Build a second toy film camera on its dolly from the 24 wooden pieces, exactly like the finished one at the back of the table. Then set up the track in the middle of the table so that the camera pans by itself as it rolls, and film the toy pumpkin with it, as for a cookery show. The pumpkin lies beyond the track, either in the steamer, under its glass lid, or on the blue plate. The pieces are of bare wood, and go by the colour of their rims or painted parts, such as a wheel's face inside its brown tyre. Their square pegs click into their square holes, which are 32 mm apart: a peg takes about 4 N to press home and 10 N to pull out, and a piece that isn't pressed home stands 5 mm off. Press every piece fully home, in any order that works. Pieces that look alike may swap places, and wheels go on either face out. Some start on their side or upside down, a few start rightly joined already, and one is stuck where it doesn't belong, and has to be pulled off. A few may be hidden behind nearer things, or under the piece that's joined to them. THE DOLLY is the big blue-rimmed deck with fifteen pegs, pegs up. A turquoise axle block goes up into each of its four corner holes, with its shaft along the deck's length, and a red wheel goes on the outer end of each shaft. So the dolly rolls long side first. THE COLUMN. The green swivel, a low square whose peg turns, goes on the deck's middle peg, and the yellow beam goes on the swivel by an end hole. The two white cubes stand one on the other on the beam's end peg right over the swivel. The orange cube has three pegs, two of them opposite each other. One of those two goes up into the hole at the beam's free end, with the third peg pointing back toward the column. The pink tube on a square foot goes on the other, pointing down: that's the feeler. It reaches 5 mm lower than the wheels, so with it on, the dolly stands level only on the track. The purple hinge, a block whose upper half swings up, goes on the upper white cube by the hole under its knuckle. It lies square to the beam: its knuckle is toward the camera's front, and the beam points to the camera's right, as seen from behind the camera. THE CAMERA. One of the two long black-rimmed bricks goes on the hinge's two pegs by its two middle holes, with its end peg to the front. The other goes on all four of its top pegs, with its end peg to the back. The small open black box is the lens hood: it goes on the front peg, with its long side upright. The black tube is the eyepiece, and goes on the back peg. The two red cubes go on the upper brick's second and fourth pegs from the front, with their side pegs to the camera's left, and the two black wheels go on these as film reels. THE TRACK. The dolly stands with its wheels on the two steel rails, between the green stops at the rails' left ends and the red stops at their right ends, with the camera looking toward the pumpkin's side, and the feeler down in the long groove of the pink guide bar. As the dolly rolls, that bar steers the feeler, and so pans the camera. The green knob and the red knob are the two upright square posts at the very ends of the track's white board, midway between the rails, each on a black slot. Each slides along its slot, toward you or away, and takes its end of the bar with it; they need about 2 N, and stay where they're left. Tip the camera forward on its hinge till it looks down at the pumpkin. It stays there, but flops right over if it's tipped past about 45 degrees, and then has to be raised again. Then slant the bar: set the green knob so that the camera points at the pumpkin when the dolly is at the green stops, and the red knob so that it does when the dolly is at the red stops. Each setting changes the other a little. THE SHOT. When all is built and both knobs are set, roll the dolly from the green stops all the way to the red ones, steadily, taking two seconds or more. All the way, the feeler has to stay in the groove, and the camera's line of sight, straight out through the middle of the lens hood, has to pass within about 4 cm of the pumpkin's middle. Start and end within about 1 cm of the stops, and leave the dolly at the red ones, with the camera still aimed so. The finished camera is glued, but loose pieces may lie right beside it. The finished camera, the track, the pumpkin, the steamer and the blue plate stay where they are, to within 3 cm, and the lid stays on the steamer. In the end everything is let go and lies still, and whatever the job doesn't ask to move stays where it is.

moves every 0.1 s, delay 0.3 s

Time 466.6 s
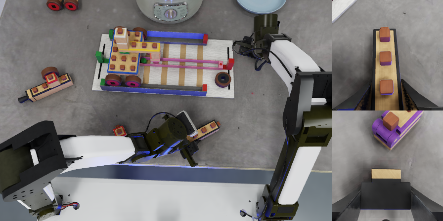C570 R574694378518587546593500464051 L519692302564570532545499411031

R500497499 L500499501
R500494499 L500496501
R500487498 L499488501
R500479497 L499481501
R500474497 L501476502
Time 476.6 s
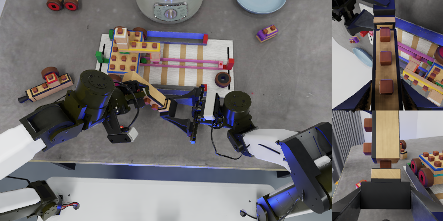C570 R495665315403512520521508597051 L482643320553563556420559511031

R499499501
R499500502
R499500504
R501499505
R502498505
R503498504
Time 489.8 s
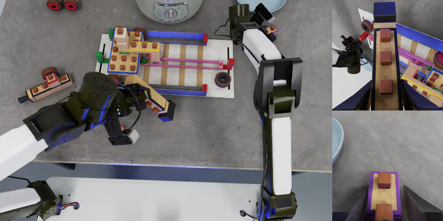C570 R591694398577551539546498411039 L483645319553565554419558510031

R501499502501501500460
R501499501501501500460
R501499500501501500470
R502499500501501500470
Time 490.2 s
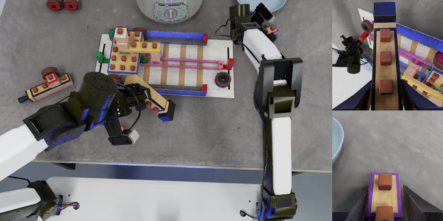C570 R591694399577551539547498412035 L483645319553565554419558510031

R502499500501500500470
R501496499
R501494498
R501486496
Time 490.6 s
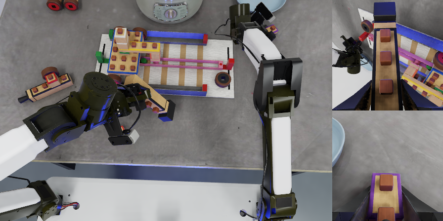C570 R591693399577550539546498411031 L483645319553565554419558510031

R501478496
R501472496
R500471495
R500481496
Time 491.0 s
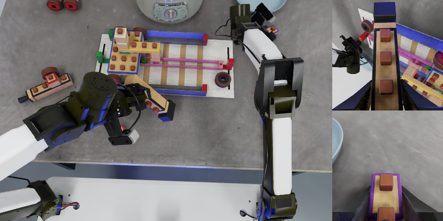C570 R591692398577551539547497412031 L483645319553565554419558510031

R500490498
R501496499
R501496500
R501495500
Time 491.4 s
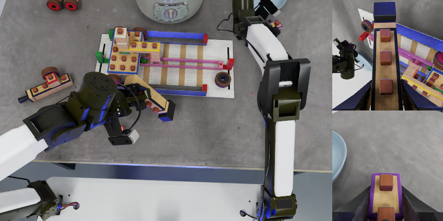C570 R591685397577551540547498412031 L483645319553565554419558510031

R501494500
R501494500
R501494501
R501494501
R501495500
R501495500
R501495501
R501495501
R501495501
R501495501
R501495501
R501495501
R501496500
R501497500
R501498500
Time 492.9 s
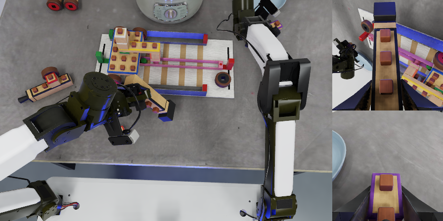C570 R591685397577551539547498412031 L483645319553565554419558510031

hold
hold
R498499498500499500490 L495497500500499500490
R495498495500496500490 L490494500500498500490
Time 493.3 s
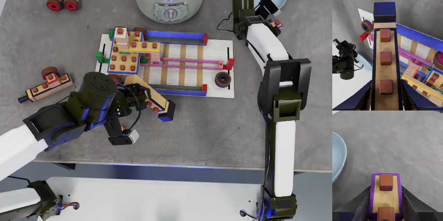C570 R591684397577551540547498412031 L483645319553565554419558510031

R487496491500491500490 L479488498500495500490
R480495490500486501490 L472484497500493500490
R473492488501481501490 L467481497500492500490
R470491485501479500490 L467481497500492500490
R469490484501477500490 L475486497499494501490
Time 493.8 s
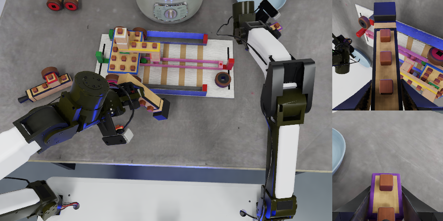C570 R590683394575551542550498413031 L479643319552565556419558508031

R468489485501477500490 L483490497499496501490
R469490484501477500490 L491496498
R468491483501477500490 L496498498
R468492483501477500490 L499498499
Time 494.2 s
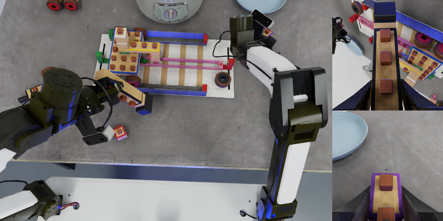C570 R579681387562551559570498428031 L468636319546564561419558501031

R467491483501477500490 L499498499
R467492482501476500490 L499498499
R467492481501476500490 L499498499
R467493481501477500490 L499498500
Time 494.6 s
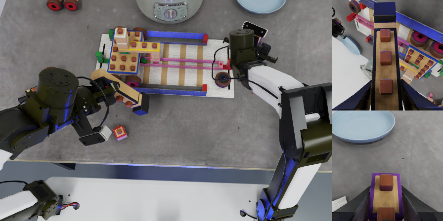C570 R567677378541552575588498453031 L466636318545565561418557499031

R467493481501477500490 L499498499
R466494480501476500490 L499498500
R466495480501476500490 L499498500
R466496479501476500490 L500498500
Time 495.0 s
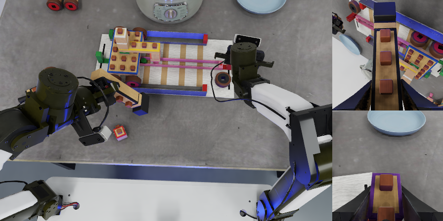C570 R556675370519552584598498479031 L466636318545565561418557499031

R467497479501476500490 L500498499
R466497478501476501490 L500498499
R466497478501476501490 L500498500
R466498477501476500490 L500498500
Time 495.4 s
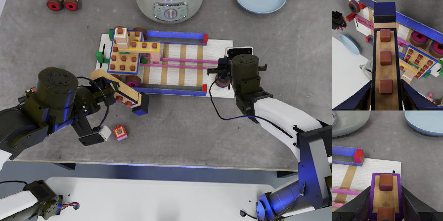C570 R544674362495552585600498507031 L465636318545565561418557499031

R466499476501476500490 L500498500
R466500476501476501490
R467501475501476501490 L499498500
R467502475501476501490
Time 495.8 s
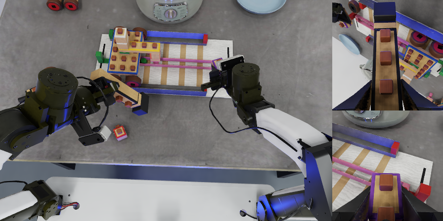C570 R534674355474552581595499531031 L465635318545565561418557499031

R467502474501476501490
R467503474501476501490
R467505473501476500490
R467506473501476500490
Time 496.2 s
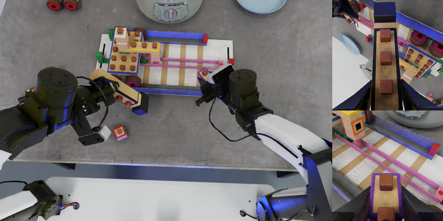C570 R522675345450552569581500559031 L465635318545565562418557499031

R468507472500476501490
R469507472500476501490
R469507472501476501490
R468507472501476501490
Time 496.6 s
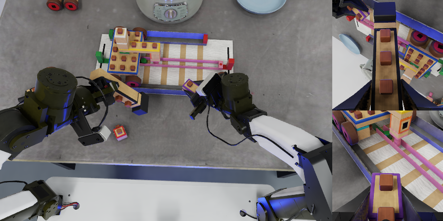C570 R510678336433552553562499579031 L465635318545565562418557499031

R469507471500476502490
R470507471500476502490
R472507472500477502490
R481504480500484501490
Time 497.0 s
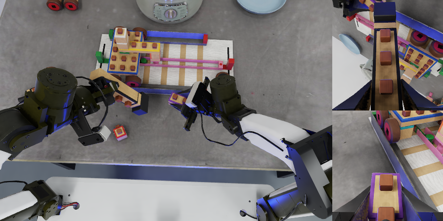C570 R499681327421552532538499593031 L465635318545565562418558499031

R485505483500487501490
R486507485500487502490
R488507486500489502490
R492507489500492502490
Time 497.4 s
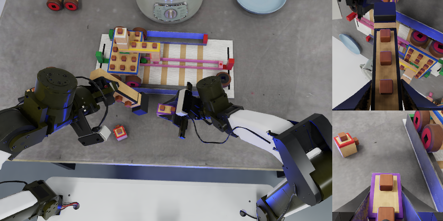C570 R490684320416552514517500599031 L465635318545565562418558499031

R493508491500494502490
R494507493499495502490
R495503494500496502490
R497502495500496503490
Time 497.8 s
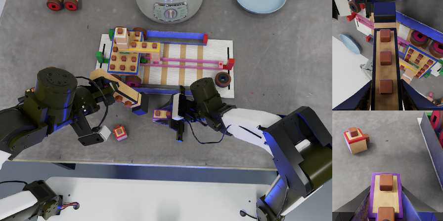C570 R487688317415553507508499600031 L465635318545565561418558499031

R497503495500497503490
R498505495499497502490
R498504495499497502490
R498503495499497502490
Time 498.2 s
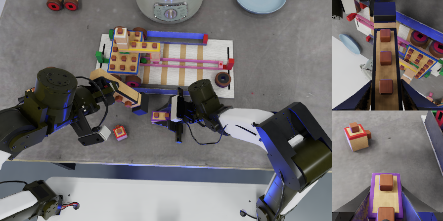C570 R486691317415553506506499600031 L465635318545565561418558499031

R498502496500497502490
R498501495500497502490
R498500495499498502490
R499500495
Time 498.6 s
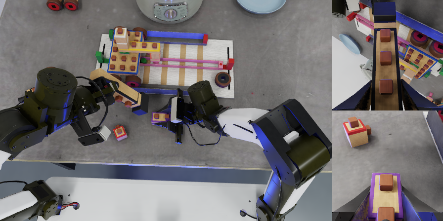C570 R486693317415553505506499600031 L465635318545565561418558499031

R499500495
R499500495
R499500495
R499500495
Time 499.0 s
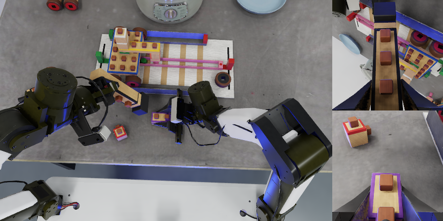C570 R486693317415552505505499600031 L465635318545565561418558499031

R499500495
R499500497
R499500498
hold
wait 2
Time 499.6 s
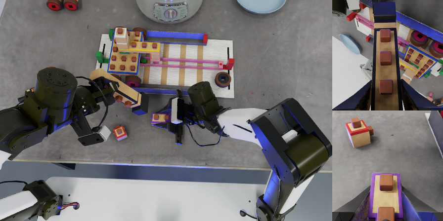C570 R486693316414551504504500600031 L465635318545565561418558499031

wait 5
R501500500500500500514 L502502500498499499490
R501500500500500500509 L503504499496498498490
R500500500500500500506 L505508497492496496490
L507511496489494495490
R501500501 L509515495485492493490
R502499501 L510517494483491492490
